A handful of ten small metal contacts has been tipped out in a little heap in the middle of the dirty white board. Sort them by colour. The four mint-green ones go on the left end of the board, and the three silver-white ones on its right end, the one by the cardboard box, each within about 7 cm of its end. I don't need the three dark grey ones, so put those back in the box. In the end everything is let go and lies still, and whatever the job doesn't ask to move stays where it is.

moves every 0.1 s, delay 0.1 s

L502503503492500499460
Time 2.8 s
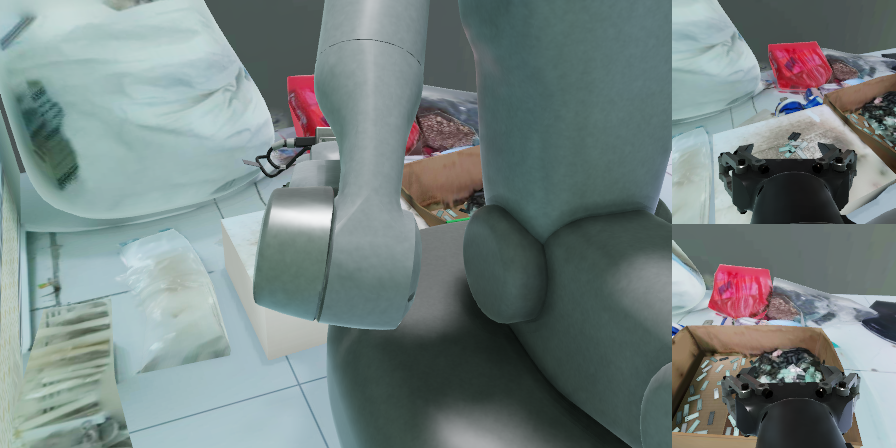C534 R624649548462558572589501546097e642600404 L495651492494562578600503505091e499574350

L504505505485500499460
L505498513485500499460
L506500512484500498460e407513546
L506500512484500498465e352494574
L505508504479503501479e347481600
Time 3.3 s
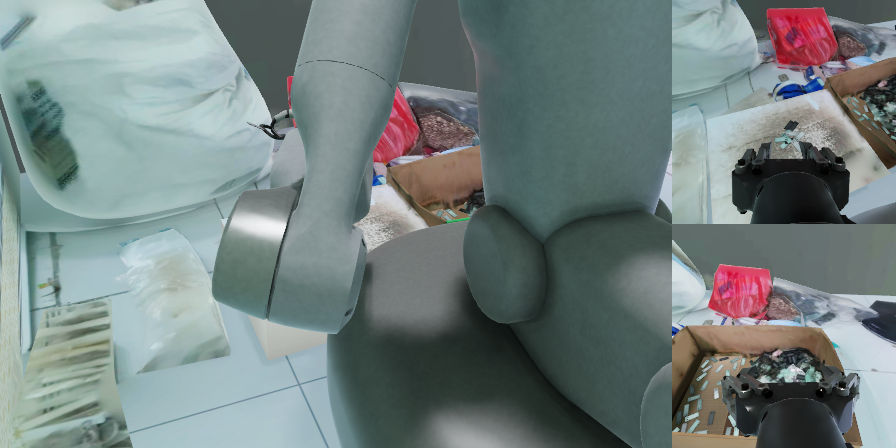C534 R624649548462558572589501546097e642600404 L498651497496577564600499507028e484580364

L504511500475503501493e374478615
L498513497472502503500e403477618
L493513497471501504500e430477614
L491511500472501504500e452477605
L489505502482501504500e471479570
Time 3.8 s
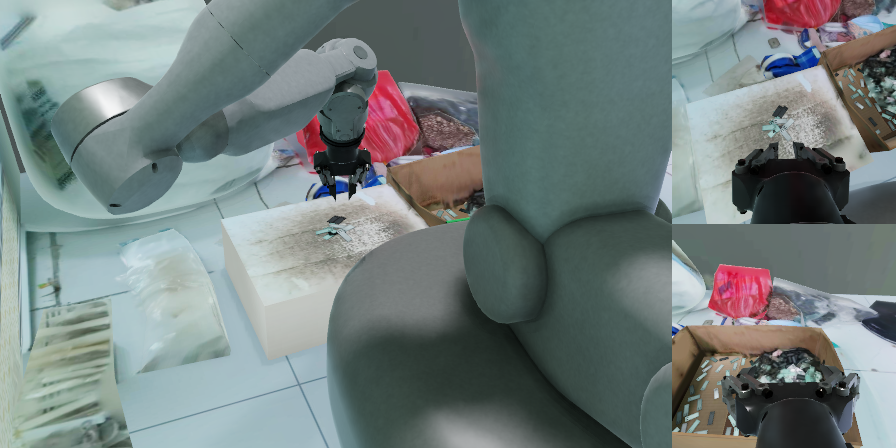C534 R624649548462558572589501546097e642600404 L503655498500595532600498505021e446575402

L490503506487501503500e486486549
L498506503487500500500
L500504507490500500500
L500504506489500500500e495486541
L501505505488500500500e496482546
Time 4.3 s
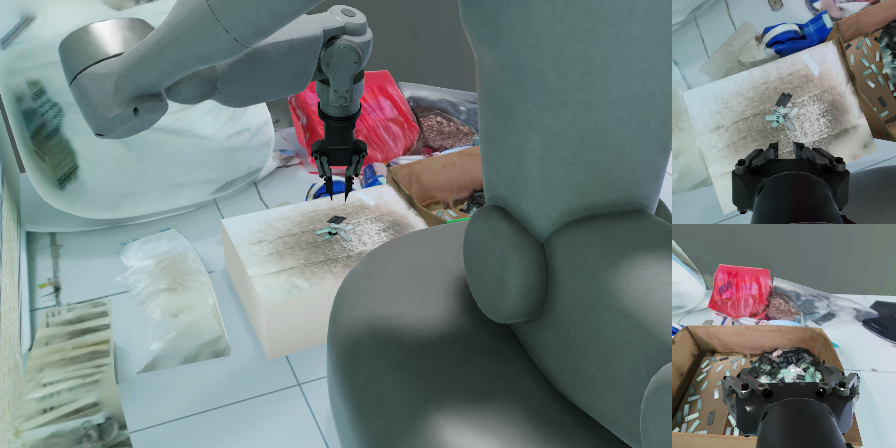C534 R624649548462558572589501546097e642600404 L503657499500600510600499505021e440569427

L498505508489500501500
L498504504494500501500
L497502502
L499502498
hold
